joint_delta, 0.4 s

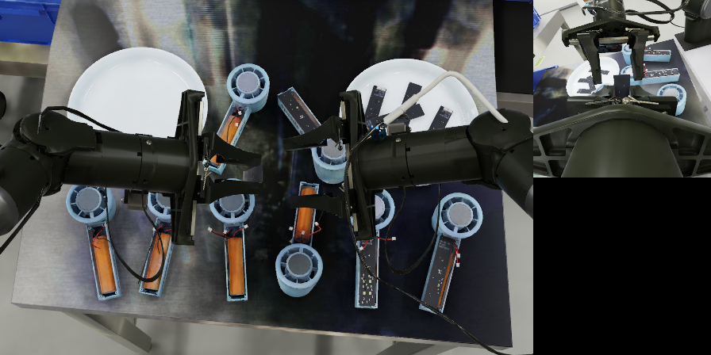R joints 18 88 -48 79 60 41, 248 -30 160, 4 90 -42, 94 11 32, 53. L joints -19 84 -47 -78 57 -48, 239 29 178, 8 -89 -46, -96 6 -28, 19. Camera -20 13 859, 35 -1 -94, 0 -100 1

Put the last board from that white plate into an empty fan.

R487500535594548532501 L496498527368562492496
